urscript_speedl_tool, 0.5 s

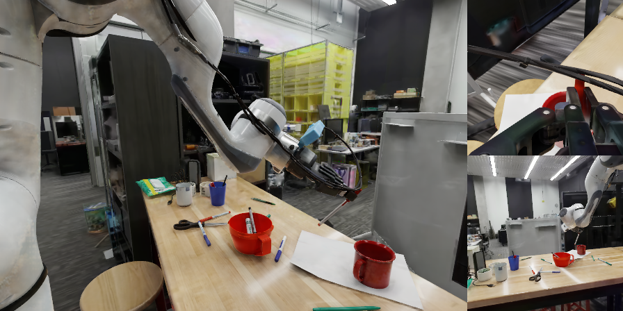R 284 206 524, 81 50 -32, -43 12 -90, 10. Camera 432, 0 20 98, 100 1 0

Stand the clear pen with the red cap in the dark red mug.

speedl(in_tool([0.041, -0.007, 0.095, -0.07, 0.19, -0.11]), a=5)
rq_move(255)
